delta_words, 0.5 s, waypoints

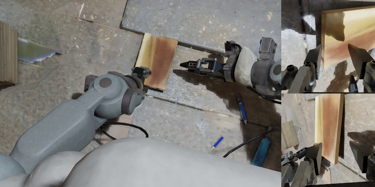R 133 1139 253, -78 59 20, 57 81 -15, 46. L 22 1157 221, 31 90 30, 17 -36 92, 41. Camera 1204, 0 99 16, 100 0 0

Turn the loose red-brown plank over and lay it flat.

R left 4 down 4 away 2 tipaway 1 close 1 L up 12 away 8 tipaway 1 close 1
